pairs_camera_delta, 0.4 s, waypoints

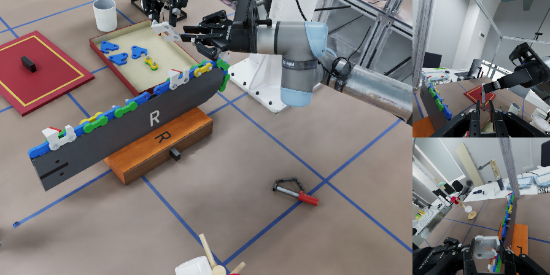R -103 -275 964, -5 99 -11, -83 2 56, 52. L -45 -251 963, -95 -11 28, 21 -91 36, 22. Camera 904, 7 -66 -75

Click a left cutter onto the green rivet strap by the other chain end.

R: position x=+0 y=+0 z=+0 grip=-40 | L: position x=-27 y=-2 z=+7 rotation rx=-0.3 ry=+0.2 rz=-0.2 grip=-2
